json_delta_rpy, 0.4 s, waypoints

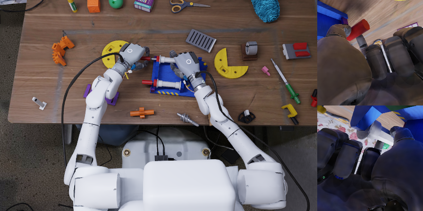R 568 -19 70, 52 30 -80, -85 3 -53, 19, tips -55 -154 228, -54 -180 228, -25 -142 130, -7 -150 124, 12 -154 121. L 579 91 69, 26 -29 -92, 95 -10 30, 15, tips -50 153 224, -52 177 225, -20 146 129, -1 148 123, 18 153 118. Camera -14 54 1279, 29 -1 -96, -2 -100 0

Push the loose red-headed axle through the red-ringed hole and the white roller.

{"right": {"position": {"x": -2.2, "y": 3.5, "z": -1.0}, "rotation": {"roll": 0.1, "pitch": 0.2, "yaw": 0.3}, "grip": 0.00, "thumb": {"thumb_x": 0.1, "thumb_y": 0.1, "thumb_z": 0.1}, "index": {"index_x": 0.0, "index_y": 0.1, "index_z": 0.0}}, "left": {"position": {"x": 0.0, "y": 7.2, "z": 0.0}, "rotation": {"roll": 0.0, "pitch": 0.0, "yaw": -0.1}, "grip": 0.00, "thumb": {"thumb_x": 0.0, "thumb_y": -0.2, "thumb_z": 0.1}, "index": {"index_x": 0.0, "index_y": -0.1, "index_z": 0.0}}}
